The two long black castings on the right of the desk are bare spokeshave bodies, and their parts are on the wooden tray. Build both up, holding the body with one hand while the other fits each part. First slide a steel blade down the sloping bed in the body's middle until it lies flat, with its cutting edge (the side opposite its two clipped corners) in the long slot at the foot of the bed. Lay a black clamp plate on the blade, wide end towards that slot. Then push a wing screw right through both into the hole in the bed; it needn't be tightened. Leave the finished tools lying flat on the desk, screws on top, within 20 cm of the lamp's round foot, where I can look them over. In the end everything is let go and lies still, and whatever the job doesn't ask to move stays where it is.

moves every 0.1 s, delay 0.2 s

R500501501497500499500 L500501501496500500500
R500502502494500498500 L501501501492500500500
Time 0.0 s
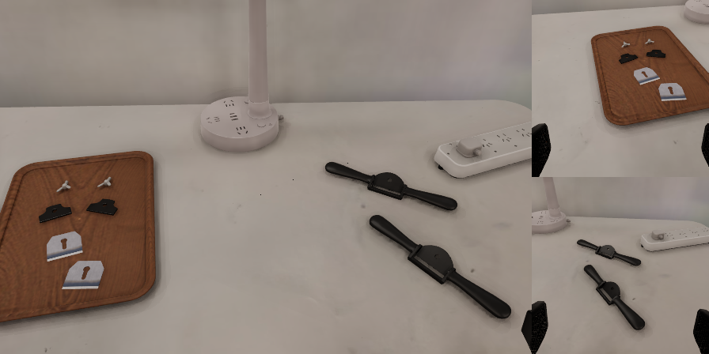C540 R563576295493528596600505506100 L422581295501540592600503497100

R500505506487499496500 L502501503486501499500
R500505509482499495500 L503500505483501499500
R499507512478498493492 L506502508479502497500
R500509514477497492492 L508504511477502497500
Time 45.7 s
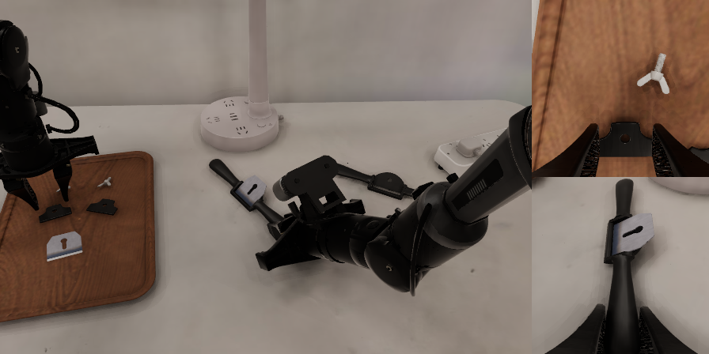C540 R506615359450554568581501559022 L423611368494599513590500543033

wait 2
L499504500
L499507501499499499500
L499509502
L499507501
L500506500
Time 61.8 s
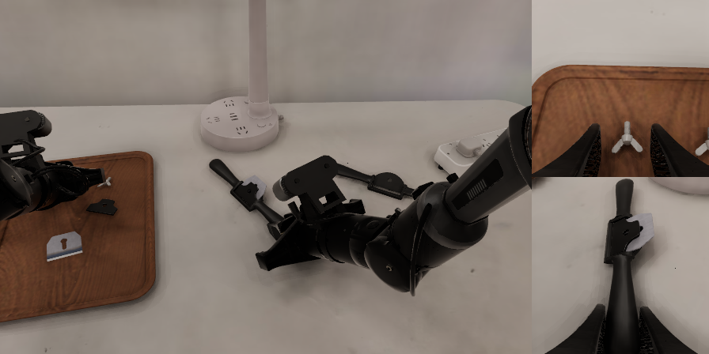C540 R506615359450554568581501559022 L424610378487557581598495519031

L503506501
L503505502
L504505502
L504504502
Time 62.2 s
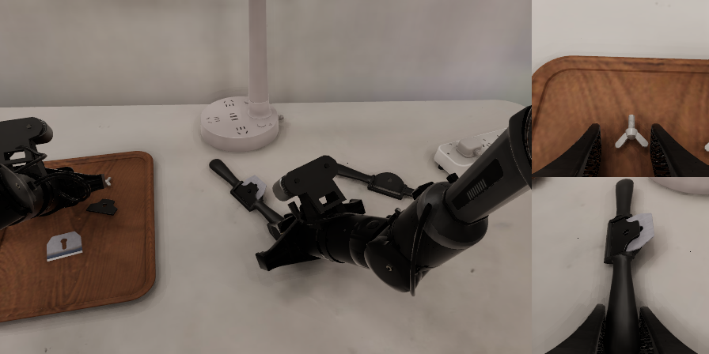C540 R506615359450554568581501559022 L423613378486558581598495520031

L504502502
L504500502
L504500501
L504500501
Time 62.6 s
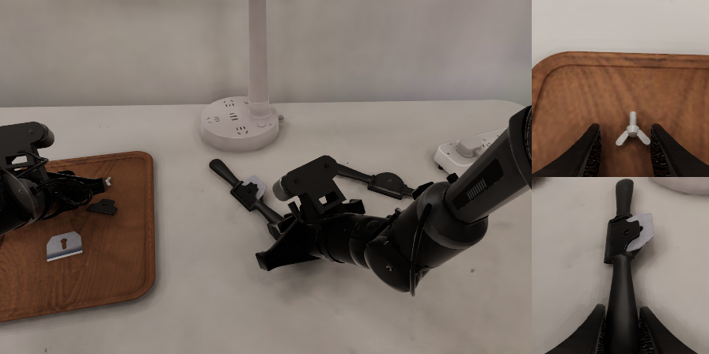C540 R506615359450554568581501559022 L423615378486557581598496520031

L504500501
L504500501
L504500501500500499495
L503501501500500499495
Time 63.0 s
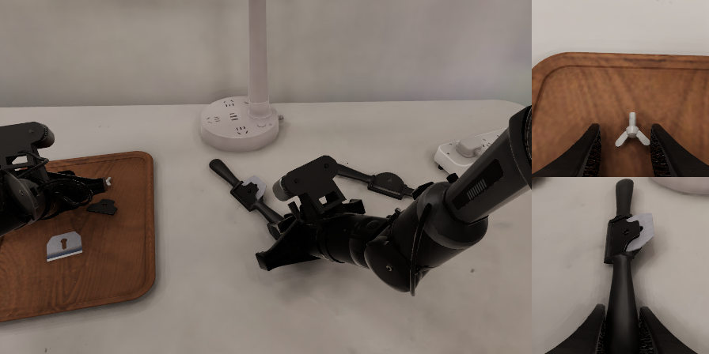C540 R506615359450554568581501559022 L423615378486557581598495520031

L502500501500500499495
L501500501500500500495
L501500500500500500495
L500500500500500500495
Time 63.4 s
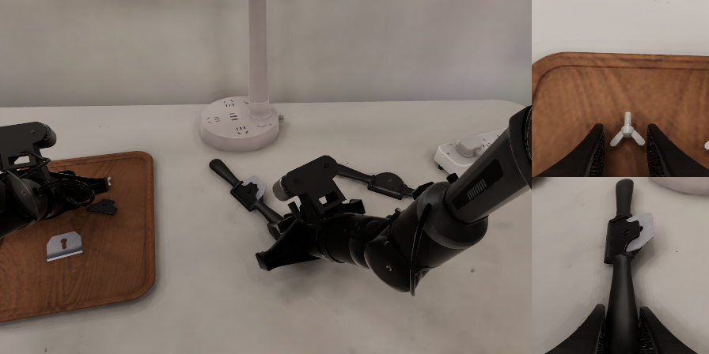C540 R506615359450554568581501559022 L424615379487557581598495520025

L500500500500500500495
L499500500500500500495
L499500500500500500495
L499500500500500500495
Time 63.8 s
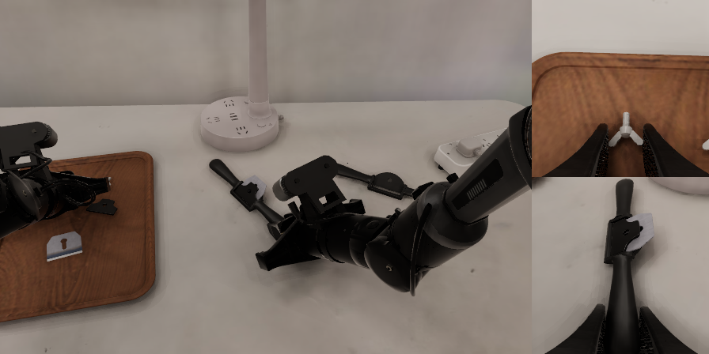C540 R506615359450554568581501559022 L424615379487557581598495520021

L499500500500500500508
hold
hold
hold
